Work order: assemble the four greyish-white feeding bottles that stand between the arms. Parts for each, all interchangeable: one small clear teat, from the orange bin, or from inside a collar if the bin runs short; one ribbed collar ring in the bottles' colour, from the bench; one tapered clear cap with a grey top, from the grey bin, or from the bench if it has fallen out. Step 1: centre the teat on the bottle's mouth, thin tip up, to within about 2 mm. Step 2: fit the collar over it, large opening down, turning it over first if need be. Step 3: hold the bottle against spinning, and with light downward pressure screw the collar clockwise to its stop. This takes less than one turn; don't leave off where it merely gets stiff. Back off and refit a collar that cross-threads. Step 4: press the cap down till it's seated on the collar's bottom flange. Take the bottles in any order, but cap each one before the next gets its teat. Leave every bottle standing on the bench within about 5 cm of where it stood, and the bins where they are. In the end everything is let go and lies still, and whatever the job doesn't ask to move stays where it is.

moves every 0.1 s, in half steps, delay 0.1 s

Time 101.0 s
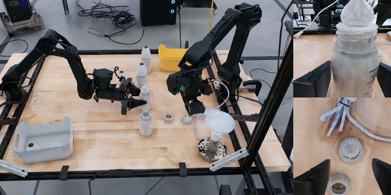C543 R543692436502600500519500402047 L502690454599511492493499400046

R502556498
R502542500
R500530500
R500514500
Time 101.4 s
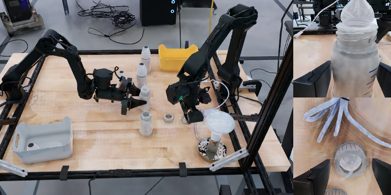C543 R543701436502600500520500402047 L502690454599511492493499400046

R502506502
hold
hold
hold
R500500500500500502460
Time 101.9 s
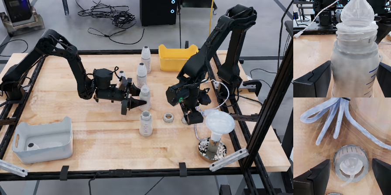C543 R543702436502600500520500402047 L502690454599511492493499400046

R502500502500498500460
R502500500500498500463
R500500500500500500463
R500500500500500500463
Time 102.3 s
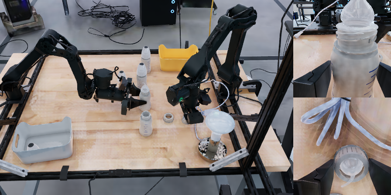C543 R543703436502600500520500402038 L502690454599511492493499400046

R500474500
R500450500
R500440500
R500446500
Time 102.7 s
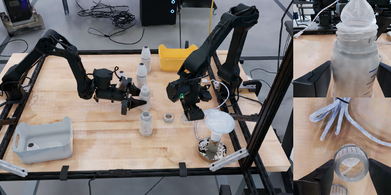C543 R543696436502600500520500402038 L502690454599511492493499400046

R500468500
R500490500
hold
hold
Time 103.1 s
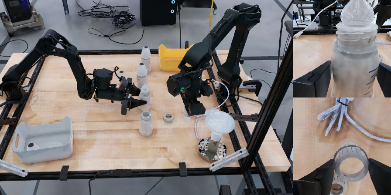C543 R543691436502600500520500402038 L502690454599511492493499400046

R490474505500504500490
R479446509500508500490
R467412516500514500490
R459394521500516500490
R450386524498516502490
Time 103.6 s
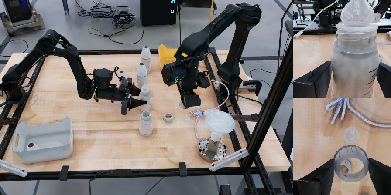C543 R537679438501600500514500401038 L502690454599511492493499400046

R446390526500516500490
R424424535500518500490
R407454543500518500490
R393490549500516500490
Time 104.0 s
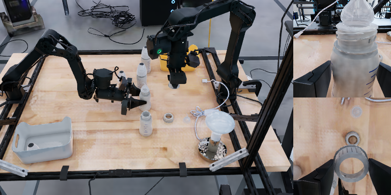C543 R524660444501600500501500400038 L502690454599511492493499400046

R389508552500516500490
R407526545500514500490
R420530536500512502490
R457542519
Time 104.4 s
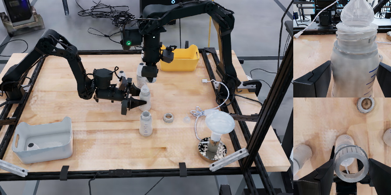C543 R504663453501600499490500400038 L502690454599511492493499400046

R480548507
R496548500
R498544500
R500526500
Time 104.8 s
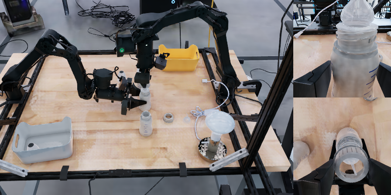C543 R500672455501600499488499401038 L502690454599511492493499400046

R502510500
hold
hold
hold
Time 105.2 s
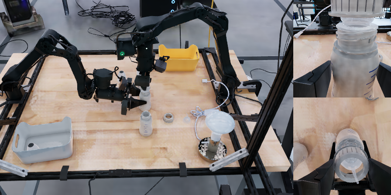C543 R500674455501600499489499401038 L502690454599511492493499400046

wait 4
R500504500
R500508498
R500508498
R500510498
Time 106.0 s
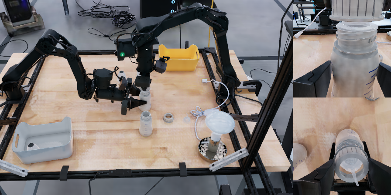C543 R500675454501600499489499401038 L502690454599511492493499400046

R500508498
R500510500
R500510502
R500510500
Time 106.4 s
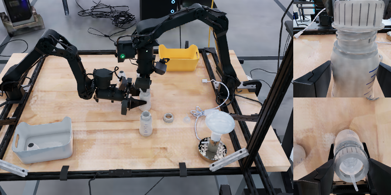C543 R500677454501600499489499401038 L502690454599511492493499400046

R502510500
R500508500
R500508500
R500508500
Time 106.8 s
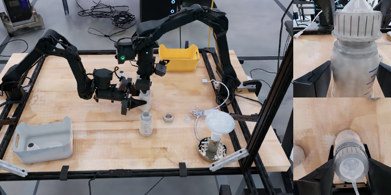C543 R500678454501600499489500401038 L502690454599511492493499400046

R500506500
hold
R500500500
hold
hold
